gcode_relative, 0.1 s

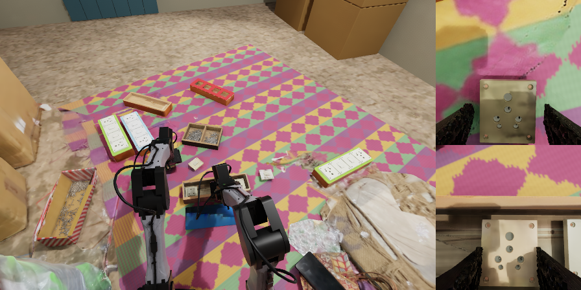R 411 -25 39, 54 8 -84, 17 -99 1, 51. L 551 231 28, 37 13 -92, 34 -94 0, 69. Camera -59 -20 881, 65 1 -76, 3 -100 0

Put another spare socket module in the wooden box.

T1 G91 G1 X0.0 Y0.0 Z0.0 A0.0 B0.0 C0.0 S47.1
T2 G91 G1 X0.0 Y0.0 Z0.0 A0.0 B0.0 C0.0 S69.7
